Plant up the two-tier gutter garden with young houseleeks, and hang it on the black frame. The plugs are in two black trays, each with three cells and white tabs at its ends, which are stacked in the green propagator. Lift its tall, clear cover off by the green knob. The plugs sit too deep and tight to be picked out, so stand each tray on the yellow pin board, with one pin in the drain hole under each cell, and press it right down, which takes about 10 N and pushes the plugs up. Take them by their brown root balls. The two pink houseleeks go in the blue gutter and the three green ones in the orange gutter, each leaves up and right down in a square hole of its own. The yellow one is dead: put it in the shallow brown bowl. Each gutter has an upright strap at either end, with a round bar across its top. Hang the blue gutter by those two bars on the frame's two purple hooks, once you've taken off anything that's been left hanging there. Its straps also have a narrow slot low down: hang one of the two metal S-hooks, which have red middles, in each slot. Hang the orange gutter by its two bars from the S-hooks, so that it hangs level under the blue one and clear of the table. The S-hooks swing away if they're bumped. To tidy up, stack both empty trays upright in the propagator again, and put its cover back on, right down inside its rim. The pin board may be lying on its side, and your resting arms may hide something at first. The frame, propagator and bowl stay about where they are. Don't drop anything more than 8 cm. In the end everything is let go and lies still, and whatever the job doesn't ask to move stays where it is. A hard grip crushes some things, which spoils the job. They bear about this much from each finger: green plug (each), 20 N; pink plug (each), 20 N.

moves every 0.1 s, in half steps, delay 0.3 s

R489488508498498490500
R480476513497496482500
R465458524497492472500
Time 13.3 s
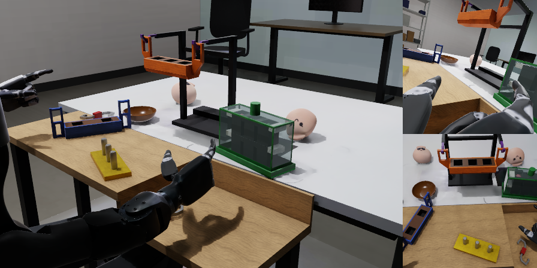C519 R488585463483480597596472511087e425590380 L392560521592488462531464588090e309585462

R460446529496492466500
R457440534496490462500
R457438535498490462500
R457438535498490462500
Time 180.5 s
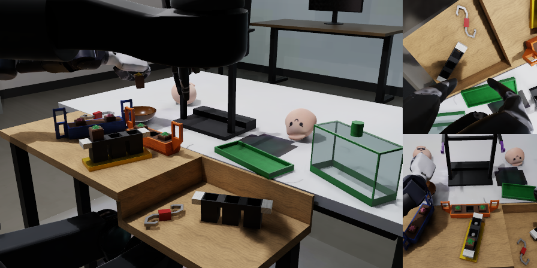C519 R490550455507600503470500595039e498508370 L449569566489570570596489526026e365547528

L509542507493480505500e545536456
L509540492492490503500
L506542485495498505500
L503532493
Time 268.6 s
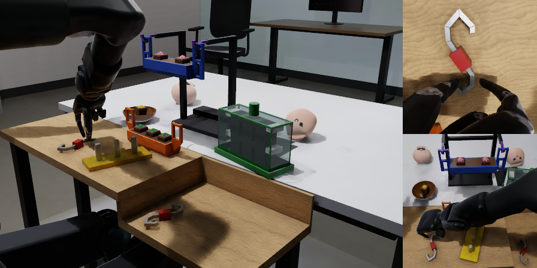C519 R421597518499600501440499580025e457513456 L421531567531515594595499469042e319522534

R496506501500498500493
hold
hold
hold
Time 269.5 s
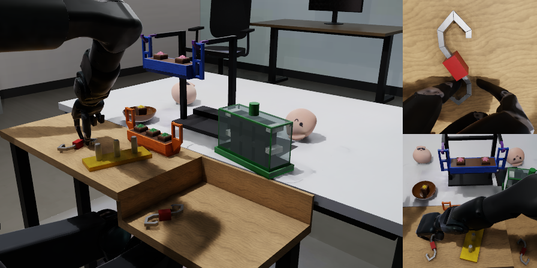C519 R420600518500600501440499580011e456516457 L421531567531515594595499469042e319522534

hold
R500486500
R500474500
R504460499499504504500
R509446505499508508500
R515446506499514516500
R519450503498520523500e544490474
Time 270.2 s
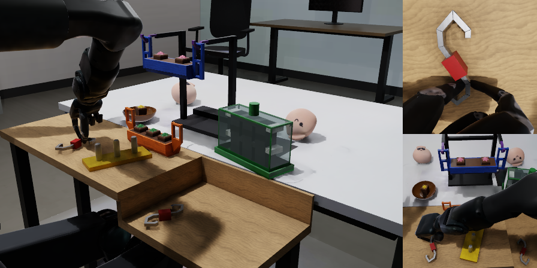C519 R418598517498600500439498579005e456514457 L421531567531515594595499469042e319522534

R520456499497522529500e549502467
R521464494495524531500
R523470492495524531500
R517466493495524533500
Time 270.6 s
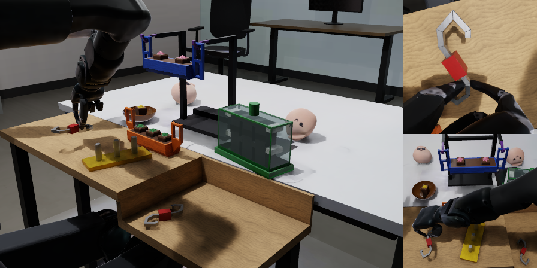C519 R417588518485599501446491584005e461511454 L421531567531515594595499469042e319522534

R515464493496524535500
R515466493496524535500
R517470495495524533500
R519472495495524533500
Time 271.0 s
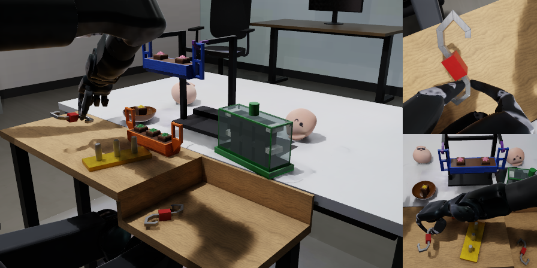C519 R419582517464593501462484591005e469512448 L421531567531515594595499469042e319522534

R526478496495526533500
R530484497497528531500
R538494500497528531500
R538498500497528531500
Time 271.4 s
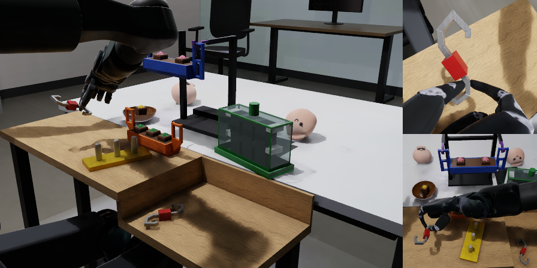C519 R419575516443582507480479596005e475516442 L421531567531515594595499469042e319522534

R539500502497528531500
R538500500497528531500
R536498500497528533500
R534498498499528533500
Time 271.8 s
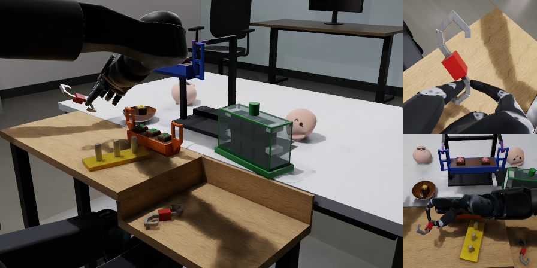C519 R424573517430569518502477597005e480522436 L421531567531515594595499469042e319522534

R535500502499528531500
R535500502497526533500
R536498510497524533500
R539498516497524533500
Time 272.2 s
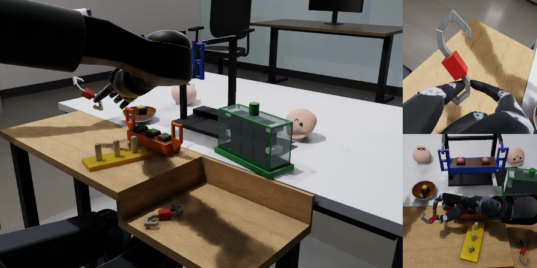C519 R429571518421553532525480595005e482529430 L421531567531515594595499469042e319522534

R542496521497526533500
R538494522498524535500
R538494524498524535500
R535496525498522535500
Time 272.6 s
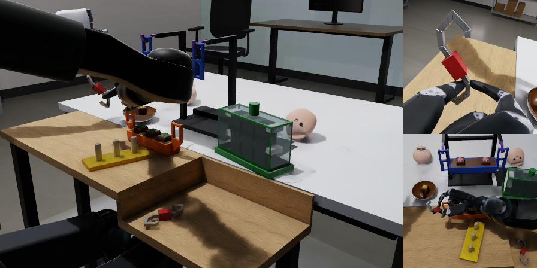C519 R435569521418535545544488589005e482536426 L421531567531515594595499469042e319522534

R533496525497522533500
R528496524497522533500
R517498515499514520500
R512498512499510516500
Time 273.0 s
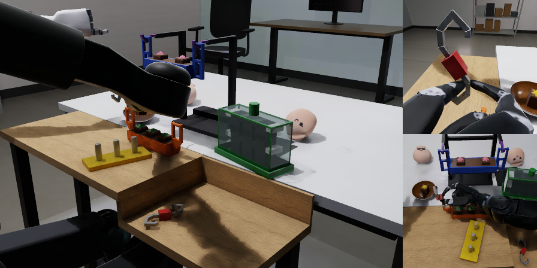C519 R443567526420517558559501581004e481541425 L421531567531515594595499469042e319522534

R516496513499508516500
R519494515500508514500
R512498510500506510500
R507498507499504506500
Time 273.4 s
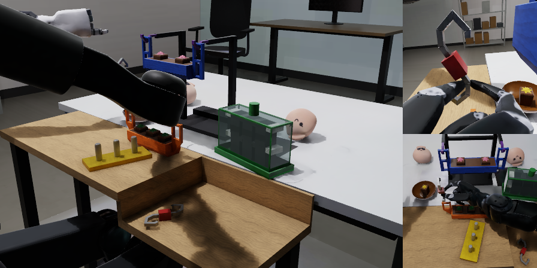C519 R447566529425506566566510574004e479544425 L421531567531515594595499469042e319522534

R510498509
R512498508501502504500
R512496510
R510494509501500506500
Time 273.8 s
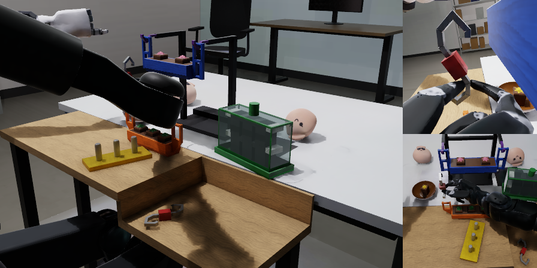C519 R449566531428503569569514571004e478545426 L421531567531515594595499469042e319522534

R505494507
R503494504
R498494502
R498494502
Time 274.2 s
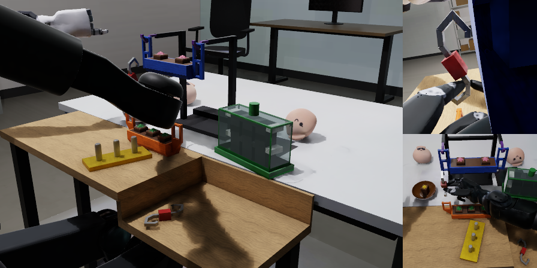C519 R452567532429502570569516570004e477545426 L421531567531515594595499469042e319522534

R498494502
R498494500
R500494500
R500496500
R502496500
hold
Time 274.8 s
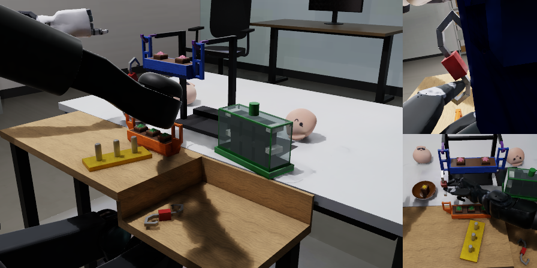C519 R452567533429501570569516570004e477546426 L421531567531515594595499469042e319522534

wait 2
R505500503
R509500507
R513500508
R507500505
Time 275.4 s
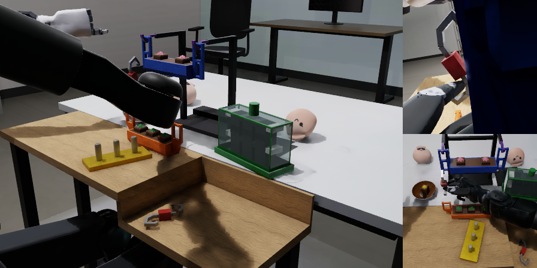C519 R452566533428501570569516571004e477545427 L421531567531515594595499469042e319522534

hold
hold
hold
hold
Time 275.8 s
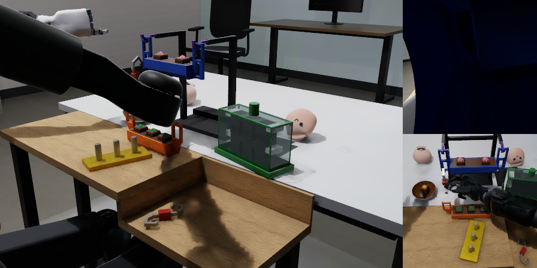C519 R454566534428501570569516571004e477545427 L421531567531515594595499469042e319522534

R503500504500502500500
R505498505
R509496507498504498500
R512496508
R514498510
R514502510
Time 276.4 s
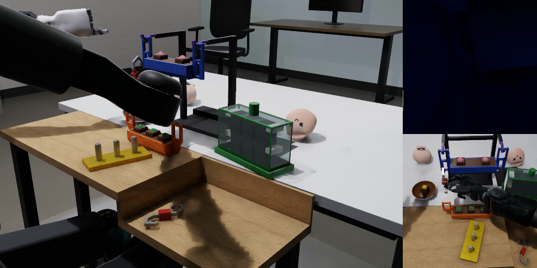C519 R454566534429501570569516570004e477545428 L421531567531515594595499469042e319522534

R512502508
R509502505
R509502503
R508502499
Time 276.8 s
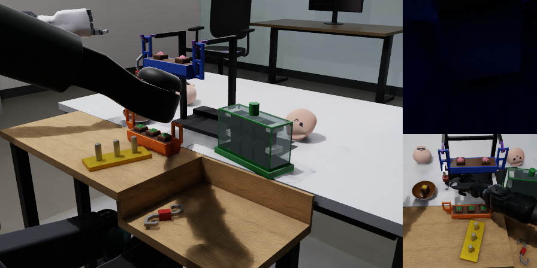C519 R457565536430501571571516569004e477544429 L421531567531515594595499469042e319522534

R508502501
R508502501
R509502507
R506504509
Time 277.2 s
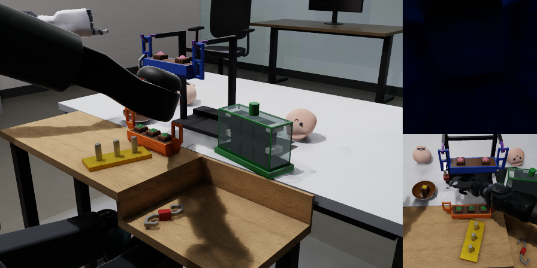C519 R458565536430502571570516569004e476543429 L421531567531515594595499469042e319522534

R504504512
R502504512
R500504510
R499504508
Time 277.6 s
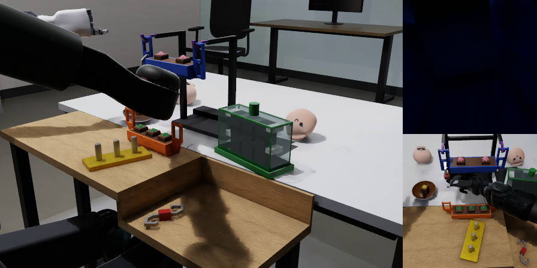C519 R460566537430502571571516569004e476543430 L421531567531515594595499469042e319522534

R499508504
R500512502
R500518500
R498522498
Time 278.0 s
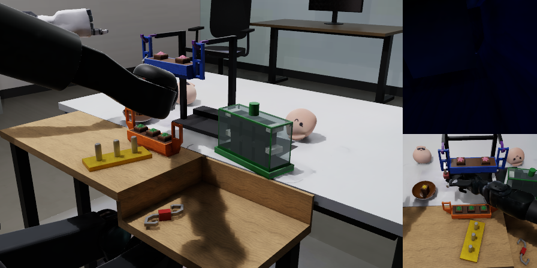C519 R460566539430502571571516569004e474543432 L421531567531515594595499469043e319522534

R497520496
R497522496
R499524496
R497520496
